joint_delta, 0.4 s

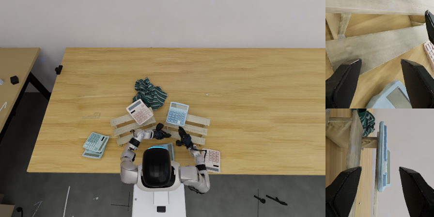R joints 14 -28 2 -10 -65 -23 -3, 315 -125 124, 88 47 0, -1 2 100, 46. L joints -36 17 -28 11 -69 65 3, 304 -48 66, 25 -76 -60, -55 -63 56, 46. Camera -166 -20 1192, 51 0 -86, 0 -100 0

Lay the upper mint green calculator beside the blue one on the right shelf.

R544438481496462447408501 L508578579374416608600501
